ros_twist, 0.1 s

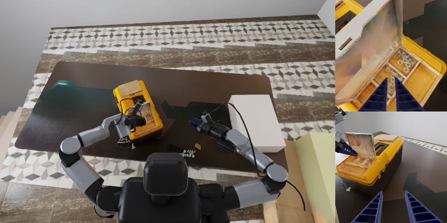R 477 -174 327, 62 73 -30, 75 -66 -6, 37. L 529 142 255, 61 -27 -75, -44 -90 -3, 14. Camera -93 -38 1390, 51 1 -86, 0 -100 -1

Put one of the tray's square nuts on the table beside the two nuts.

right_twist: {linear: {x: 0.125, y: 0.237, z: -0.028}, angular: {x: 0.02, y: 0.12, z: 0.37}}
right_gripper: {position: 0.036}
left_twist: {linear: {x: 0.031, y: 0.000, z: -0.023}, angular: {x: 0.00, y: 0.00, z: 0.00}}
left_gripper: {position: 0.013}
